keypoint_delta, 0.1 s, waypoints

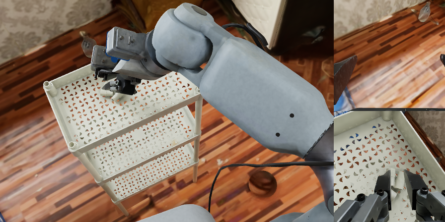R -165 827 403, -56 82 15, 5 -14 99, 19. L -643 1276 478, 6 59 81, 100 -3 -5, 101. Camera 1658, -4 92 38, 100 5 0

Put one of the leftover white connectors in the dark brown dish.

R499504502497496492499504484
